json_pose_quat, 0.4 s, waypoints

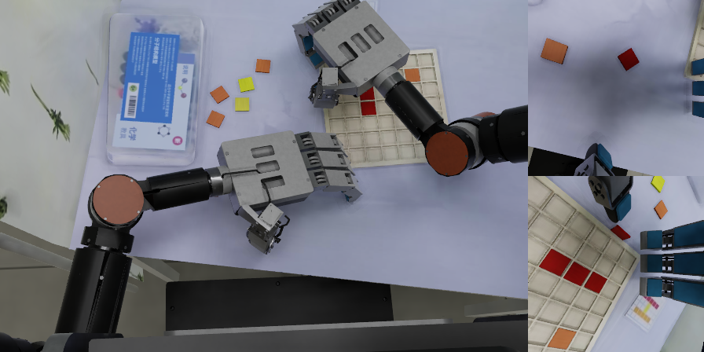R 523 -79 40, 4 0 -100, -100 3 -4, 28, tips -101 -66 136, -95 -105 132, -70 -122 129, -44 -137 125. L 271 -3 34, -12 15 -98, 70 -69 -19, 142, tips -105 37 147, -155 202 129, -125 219 128, -94 234 127. Camera 85 36 907, 28 -1 -96, -4 -100 0
{"right": {"position": [0.523, -0.079, 0.040], "rotation": [0.014, -0.698, 0.716, -0.012], "gripper": 0.028, "thumb": [-0.101, -0.066, 0.136], "index": [-0.095, -0.105, 0.132], "middle": [-0.070, -0.122, 0.129], "ring": [-0.044, -0.137, 0.125]}, "left": {"position": [0.271, -0.003, 0.034], "rotation": [0.094, -0.918, -0.385, 0.028], "gripper": 0.142, "thumb": [-0.105, 0.037, 0.147], "index": [-0.155, 0.202, 0.129], "middle": [-0.125, 0.219, 0.128], "ring": [-0.094, 0.234, 0.127]}}

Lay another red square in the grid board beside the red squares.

{"right": {"position": [0.524, -0.080, 0.019], "rotation": [0.014, -0.695, 0.719, -0.012], "gripper": 0.031}, "left": {"position": [0.270, -0.003, 0.034], "index": [-0.154, 0.201, 0.130], "middle": [-0.125, 0.218, 0.128], "ring": [-0.094, 0.233, 0.128]}}
